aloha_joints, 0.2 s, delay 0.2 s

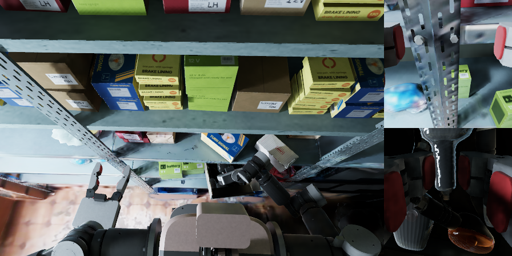R joints 144 -96 -134 -71 26 103 25, 343 -107 36, 22 5 -97, 32 -95 3, 35. L joints 158 23 -33 -127 115 89 -124, 289 408 365, 95 -6 -30, -8 -100 -5, 106. Camera 44 54 1397, 39 3 -92, 3 -100 -1
[2.758, 0.393, -0.581, -2.213, 2.008, 1.545, -2.157, 1.00, 2.506, -1.680, -2.334, -1.237, 0.455, 1.789, 0.443, 0.33]

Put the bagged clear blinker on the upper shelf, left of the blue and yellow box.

[2.758, 0.393, -0.581, -2.213, 2.008, 1.545, -2.157, 1.00, 2.507, -1.666, -2.334, -1.245, 0.466, 1.788, 0.431, 0.33]
